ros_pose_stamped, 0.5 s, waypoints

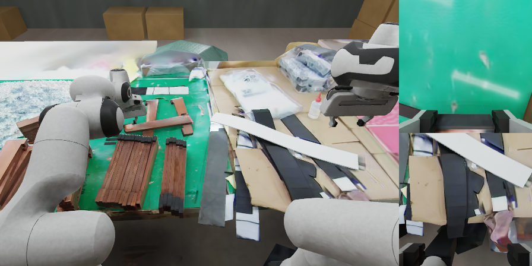R 320 -470 366, -3 1 -100, 1 -100 -2, 78. L 757 333 47, -12 -1 -99, 31 -95 -3, 52. Camera -218 24 800, 76 -5 -65, -6 -100 1
right_pose: {position: {x: 0.3197, y: -0.4704, z: 0.3662}, orientation: {x: -1.000, y: -0.007, z: 0.014, w: 0.008}}
right_gripper: {position: 0.0777}
left_pose: {position: {x: 0.7567, y: 0.3327, z: 0.0472}, orientation: {x: -0.986, y: -0.157, z: 0.059, w: 0.006}}
left_gripper: {position: 0.0522}

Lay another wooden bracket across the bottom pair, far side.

left_pose: {position: {x: 0.7598, y: 0.3346, z: 0.0411}, orientation: {x: -0.985, y: -0.160, z: 0.060, w: -0.013}}
left_gripper: {position: 0.0416}
